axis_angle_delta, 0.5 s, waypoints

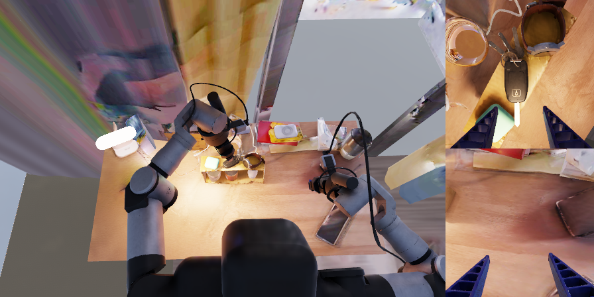R 375 -319 178, 49 9 -87, 18 -98 0, 65. L 467 30 219, -6 -28 -96, -85 -49 20, 51. Camera 67 40 1239, 39 1 -92, -2 -100 -2

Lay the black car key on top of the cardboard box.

right position: 0.0 0.0 0.0; rotation: 0.21 -0.38 0.90 0.1; gripper: 6.5
left position: 0.2 0.3 3.0; rotation: -0.78 -0.61 -0.14 0.3; gripper: 5.1
